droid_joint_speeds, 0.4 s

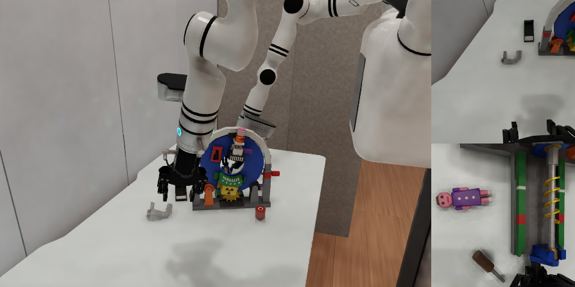R joints 78 84 -29 67 -33 2 260, 422 -207 22, 32 14 -94, 85 39 35, 14. L joints -98 -55 50 -101 -72 -18 -213, 380 246 182, 32 -24 -92, -83 -54 -15, 48. Camera 117 763 515, 32 -88 -37, -94 -34 0

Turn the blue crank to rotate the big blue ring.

[0.11, -0.13, -0.04, 0.20, 0.02, -0.03, 0.02, 1.00, 0.00, 0.00, 0.00, 0.00, 0.00, 0.00, 0.00, 0.23]
